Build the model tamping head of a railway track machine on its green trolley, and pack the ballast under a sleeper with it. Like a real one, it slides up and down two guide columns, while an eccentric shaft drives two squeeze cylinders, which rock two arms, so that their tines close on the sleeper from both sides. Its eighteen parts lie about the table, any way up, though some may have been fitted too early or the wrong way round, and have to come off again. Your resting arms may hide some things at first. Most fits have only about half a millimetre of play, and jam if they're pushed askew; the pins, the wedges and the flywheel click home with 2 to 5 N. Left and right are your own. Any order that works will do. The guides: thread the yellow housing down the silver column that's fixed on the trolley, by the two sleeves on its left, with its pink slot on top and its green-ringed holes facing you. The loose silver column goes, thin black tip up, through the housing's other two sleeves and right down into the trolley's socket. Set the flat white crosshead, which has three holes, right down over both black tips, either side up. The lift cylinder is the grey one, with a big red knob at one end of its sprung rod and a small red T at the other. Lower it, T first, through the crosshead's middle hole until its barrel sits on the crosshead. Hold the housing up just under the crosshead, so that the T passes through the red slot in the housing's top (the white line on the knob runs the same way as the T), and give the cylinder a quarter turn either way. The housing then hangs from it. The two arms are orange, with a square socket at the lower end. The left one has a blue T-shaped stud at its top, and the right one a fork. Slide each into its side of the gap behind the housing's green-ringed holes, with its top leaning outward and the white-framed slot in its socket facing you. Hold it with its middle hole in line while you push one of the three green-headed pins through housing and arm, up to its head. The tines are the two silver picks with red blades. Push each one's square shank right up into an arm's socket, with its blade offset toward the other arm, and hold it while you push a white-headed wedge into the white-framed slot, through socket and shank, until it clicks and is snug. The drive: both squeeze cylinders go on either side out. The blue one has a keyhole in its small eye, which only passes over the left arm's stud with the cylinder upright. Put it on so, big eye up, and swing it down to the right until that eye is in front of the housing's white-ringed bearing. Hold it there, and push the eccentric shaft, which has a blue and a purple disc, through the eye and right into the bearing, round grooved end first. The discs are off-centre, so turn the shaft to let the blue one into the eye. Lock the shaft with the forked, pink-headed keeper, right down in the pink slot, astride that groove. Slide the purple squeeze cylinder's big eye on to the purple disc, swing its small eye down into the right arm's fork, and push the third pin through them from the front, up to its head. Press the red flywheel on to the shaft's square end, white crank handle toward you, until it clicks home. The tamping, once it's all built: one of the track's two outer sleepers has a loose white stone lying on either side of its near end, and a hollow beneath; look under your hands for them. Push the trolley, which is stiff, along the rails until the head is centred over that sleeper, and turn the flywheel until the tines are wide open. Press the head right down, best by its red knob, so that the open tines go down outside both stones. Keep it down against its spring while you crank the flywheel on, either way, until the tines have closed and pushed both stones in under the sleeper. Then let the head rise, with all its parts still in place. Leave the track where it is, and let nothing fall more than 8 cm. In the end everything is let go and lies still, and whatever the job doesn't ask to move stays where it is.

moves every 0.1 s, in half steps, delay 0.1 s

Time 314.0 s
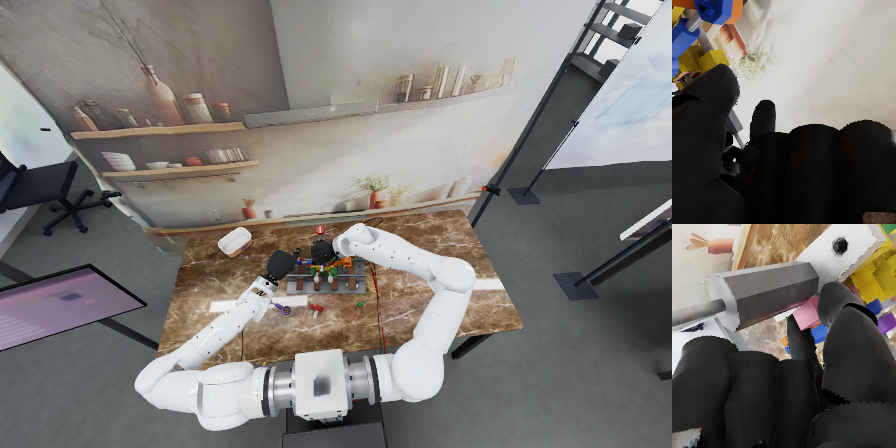C552 R480737406497595530600503500017e582686348 L454731397541570558514432572024e370723289

R500516496
R500520496
R500500500
R500500500500500500490
R500500500
